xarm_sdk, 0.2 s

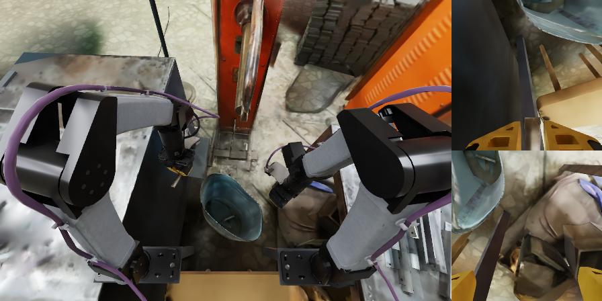R 219 -200 -123, 0 0 -100, 65 -76 0, 73. L 260 156 -19, -29 0 -96, -32 -94 9, 13. Camera 57 5 560, 43 1 -90, 1 -100 -1
right.set_servo_cartesian([219.1, -200.3, -123.5, 179.9, -0.2, 40.2])
right.set_gripper_position(672)
left.set_servo_cartesian([260.2, 156.1, -18.8, 174.6, 15.7, -20.1])
left.set_gripper_position(118)

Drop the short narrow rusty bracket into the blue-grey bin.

right.set_servo_cartesian([218.9, -200.3, -123.5, 179.9, -0.2, 40.2])
right.set_gripper_position(678)
left.set_servo_cartesian([251.7, 100.6, -94.5, 172.9, 13.4, -29.1])
left.set_gripper_position(0)
